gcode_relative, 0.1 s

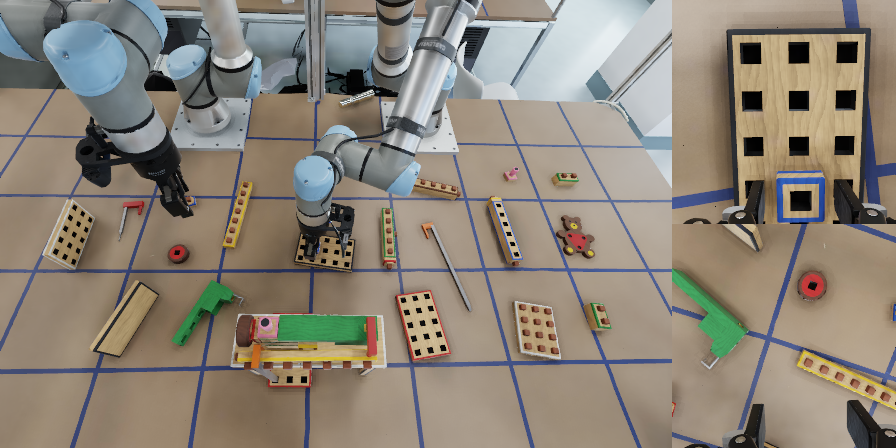R 511 -251 273, 0 0 -100, -94 -35 0, 58. L 494 4 33, 0 -1 -100, 99 -15 0, 51. Camera 869 24 809, -50 5 -87, 2 100 4

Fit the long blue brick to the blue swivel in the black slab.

T2 G91 G1 X-0.2 Y-0.3 Z2.0 A0.0 B0.0 C0.0 S58.1
